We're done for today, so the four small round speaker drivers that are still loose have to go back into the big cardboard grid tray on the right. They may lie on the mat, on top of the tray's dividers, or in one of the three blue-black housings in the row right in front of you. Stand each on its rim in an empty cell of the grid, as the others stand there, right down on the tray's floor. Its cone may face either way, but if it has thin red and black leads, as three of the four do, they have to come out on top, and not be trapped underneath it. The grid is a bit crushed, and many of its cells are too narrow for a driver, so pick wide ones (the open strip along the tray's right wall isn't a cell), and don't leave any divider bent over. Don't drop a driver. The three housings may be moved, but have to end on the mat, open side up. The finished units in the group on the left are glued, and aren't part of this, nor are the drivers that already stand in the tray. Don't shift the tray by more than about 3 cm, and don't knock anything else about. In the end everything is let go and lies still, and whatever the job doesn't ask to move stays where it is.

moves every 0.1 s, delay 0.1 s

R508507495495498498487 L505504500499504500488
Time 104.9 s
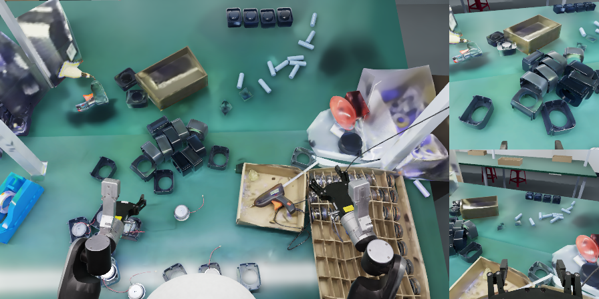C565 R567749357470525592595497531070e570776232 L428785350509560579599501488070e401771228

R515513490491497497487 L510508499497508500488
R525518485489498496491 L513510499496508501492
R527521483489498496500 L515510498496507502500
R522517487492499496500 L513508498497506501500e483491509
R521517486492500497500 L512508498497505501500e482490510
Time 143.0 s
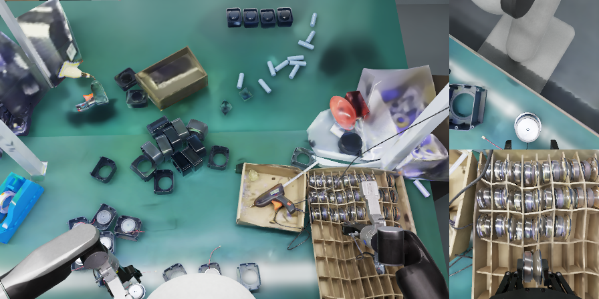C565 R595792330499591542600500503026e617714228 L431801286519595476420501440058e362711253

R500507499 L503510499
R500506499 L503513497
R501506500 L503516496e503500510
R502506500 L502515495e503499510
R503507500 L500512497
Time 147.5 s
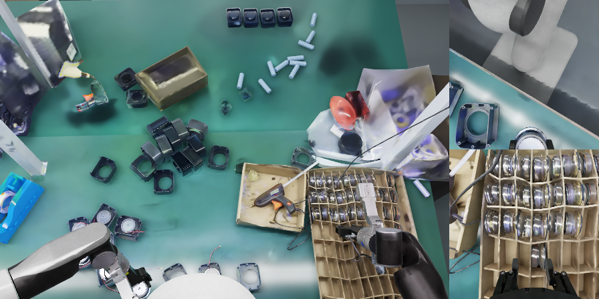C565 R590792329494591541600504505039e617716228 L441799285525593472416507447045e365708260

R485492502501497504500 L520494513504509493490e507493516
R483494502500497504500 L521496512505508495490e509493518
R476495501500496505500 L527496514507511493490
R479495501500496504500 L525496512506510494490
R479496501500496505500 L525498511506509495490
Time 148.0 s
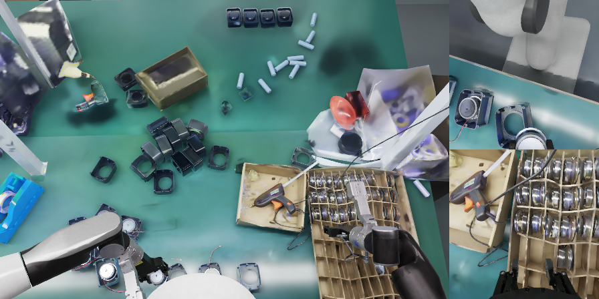C565 R580789328483590539598514511039e617716229 L453796293533592477409523465045e369707269

R474496500499495506500 L531498513507511494490
R477497500499496505500 L529498510506510494490
R477497500499495505500 L529498510506509495490
R473497498498494506500 L533499511507510494490
R476497499498495505500 L532499510507510495490
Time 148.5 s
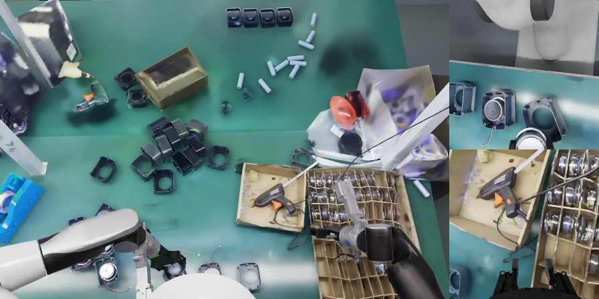C565 R568789326470589534595526518039e617714232 L466795299538591482408535483045e375708278

R477497499498495505500 L531499508507510495490
R474497498498494506500 L535498509508511494490
R477497498498495505500 L532499507507510495490
R478497498497495505500 L533499506507510496490
R475497497496494505500 L536499506508511495490
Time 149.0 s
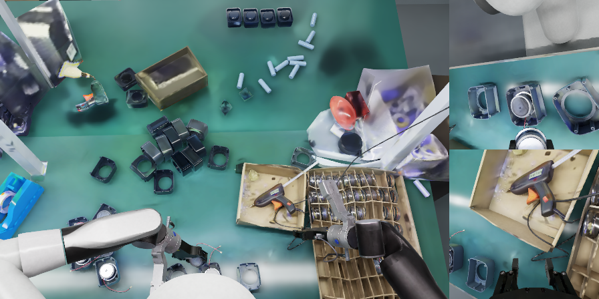C565 R556788324458587527590536524039e618712237 L480794304542590487410543503045e382710286

R479497497497495504500 L533498504508510495490e518512513
R479496496496494505500 L532498503508509496490e518512512
R477496495495493506500 L536498503509510495490
R481497497496494504500 L532498502507509496490
R481497496495494503500 L532499501508510496490
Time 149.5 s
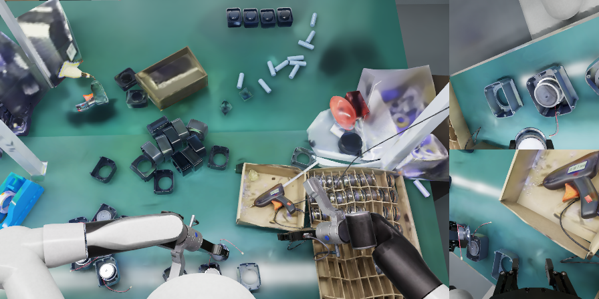C565 R543785321446583514582549530039e617707247 L497794309547588494416547527045e393714294

R480495495494494504500 L534498501510511496490
R484496496496494503500 L529498498508508496490
R488497497496495502500 L524498498507507497490
R489497497496495502500 L521499498508507497490
R490497498496496502500 L520499497507507497490
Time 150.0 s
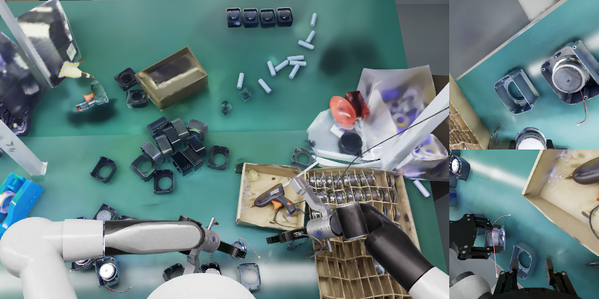C565 R535783318440580502576557532039e616704255 L509793310551586500423545545045e400716298

R492498498497496502500 L516499496505505498490
R495498500499498501500 L511499497503503499490
R496498501498498500500 L509500497504503499490
R496498501497497501500 L508500498505504498490
R496498501498497501500 L509500495504504498490
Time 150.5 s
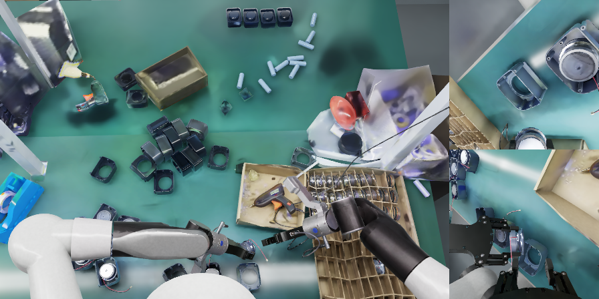C565 R531782316437577492572562532039e614702260 L516793311553584506429541557045e405717300

R497499500498497500500 L509500496504503498490
R496498500498497501500 L510499495505504498490
R496498501498497501500 L509499495505504498490
R498499502e496492509 L506499495502503499490
R499499502e497493506 L503500496
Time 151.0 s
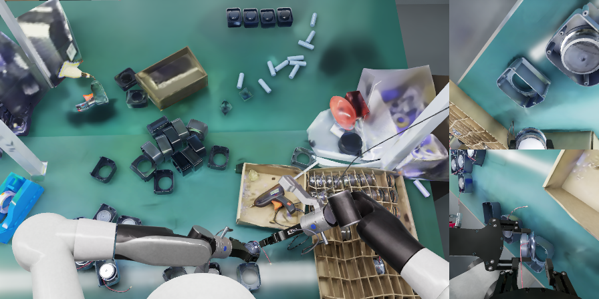C565 R529781315435575486569565532039e612700264 L519792310556582510433538564045e406717300

R500499503 L502500497
R500499503 L502500498
R500500502 L502500498
R500500502 L502500498
R500499502 L502500499
L501500499
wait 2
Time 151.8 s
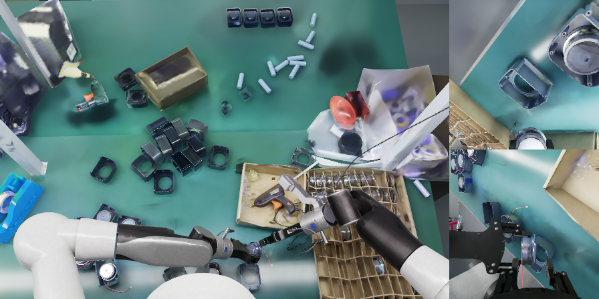C565 R529781315436575486569565533039e611699266 L520792309556582509434538565045e407717301

hold
R494504500
R488507499
R486511496
R488512495
R492511495
R493509495
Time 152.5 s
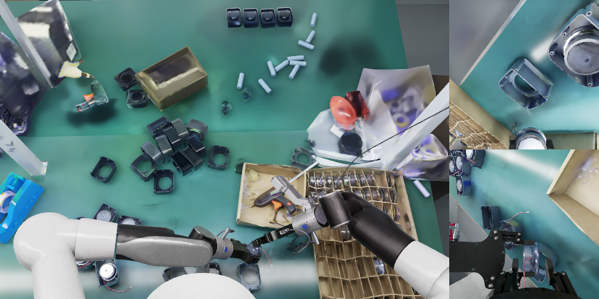C565 R524785316436575487569565533039e610698270 L520792309556582509434538565045e407717301

R494508496
R495507496
R495506496
R497504497
R497504496
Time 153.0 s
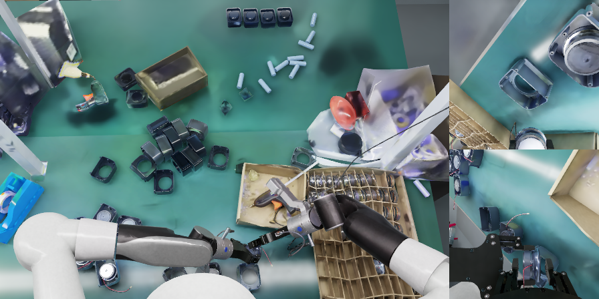C565 R521788315436575486569565533039e608699272 L520792309556582509434538565045e407717301

R496506497
R497505497
R498503497499500500470
R500501498499500500470
R500501498499500500480
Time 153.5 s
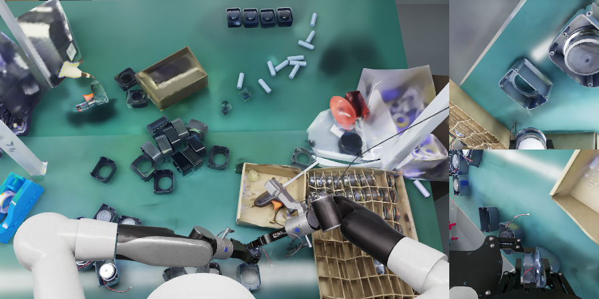C565 R520789315436575486569565533028e608699273 L520792309556582509434538565045e407717301

R499500498499500500485
R500501498499500500485
R500500498499500500485
hold
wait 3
L500500501500500500514
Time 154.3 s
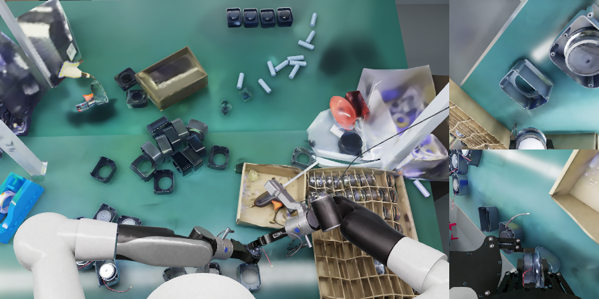C565 R520789314436575486569565532026e608699273 L520792309556582509434538565045e407717301

L500500501500500500506
hold
hold
hold
hold
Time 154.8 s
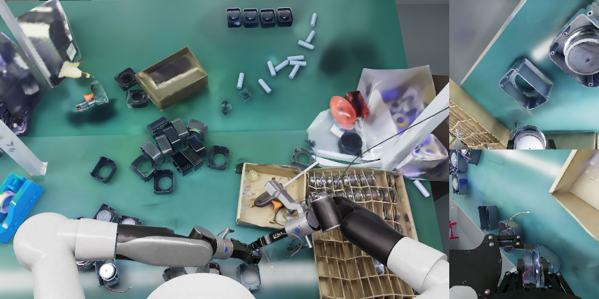C565 R520790314436575485569565532026e608699273 L520792309556582509434538565051e407717301

hold
R502502502 L496496497
R504504503 L492492496
R512506506503502500490 L489492500497497500500
R518506508505503499490 L489495506493493500500
R523505506505504499490 L489497510491490500500
R524502504505504499490 L489499512490487500500
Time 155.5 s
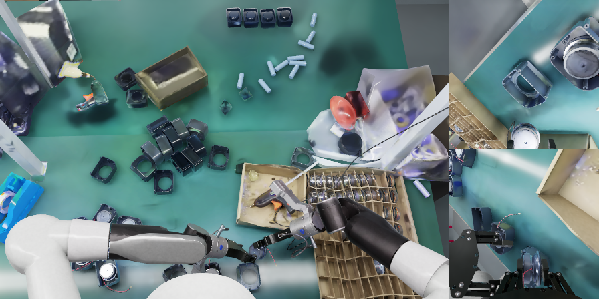C565 R525792316436577490570563534026e610700270 L516790309556583506430543558051e403716299

R526501503506505499490 L489501512489485501500
R526500502506505499490 L490502511489484501500
R526499500506505499490 L491502510489483500500
R527498499507505498490 L490504508489483500500
R528497499507505498490 L489505507490483501500
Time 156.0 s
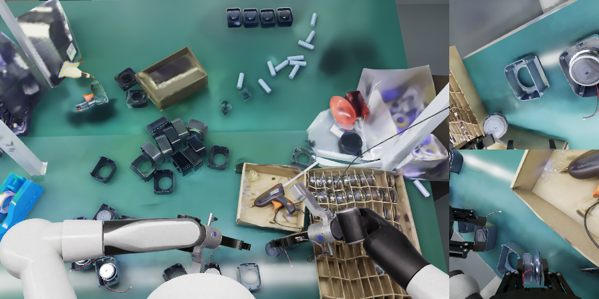C565 R537793317438579501574557536026e615703257 L511790314554584505419550531051e400717298

R528497499507506498490 L490504506490483502500
R528496498507506499490 L491504503490483501500
R528496498507506499490 L491505502490483501500
R528496498506506498490 L489505499490483502500
R528496497506506497490 L490504497491483502500
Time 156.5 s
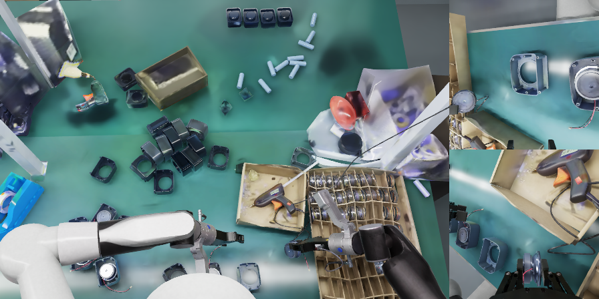C565 R553792316443580517579549536026e617713235 L506792317550586506414550492051e397720296

R528496497507506497490 L490504494491483502500
R528497495506506497490 L490505492490483503500
R528498493505506497490 L490504490491483503500
R528498493505506496490 L490503489491483503500
R529498493505506496490 L489504485491483503500
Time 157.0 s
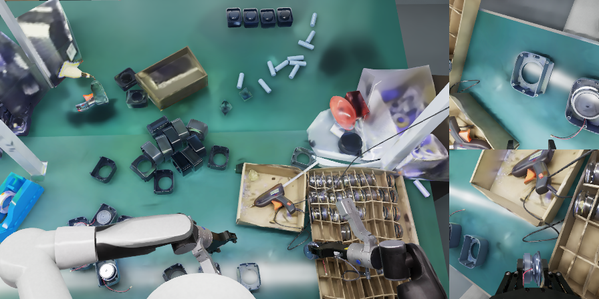C565 R567790314450581531585539534026e614720218 L501794314543590507420542458051e396723294

R528498492504506495490 L489504485492483504500e497510495
R528500491504506494490 L489503482491483504500
R528500490503506494490 L490502481491483504500
R527500489502506494490 L489503481492484505500
R526499489502505493490 L490503480492485505500
